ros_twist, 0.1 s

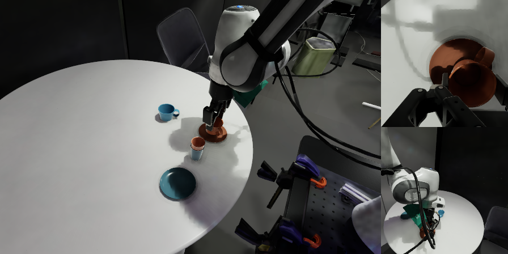R 483 -126 55, 0 2 -100, 15 99 2, 59. Camera 344 403 537, 28 -67 -69, -88 -46 9

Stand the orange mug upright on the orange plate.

twist: {linear: {x: -0.001, y: 0.000, z: -0.021}, angular: {x: 0.00, y: 0.00, z: 0.00}}
gripper: {position: 0.019}
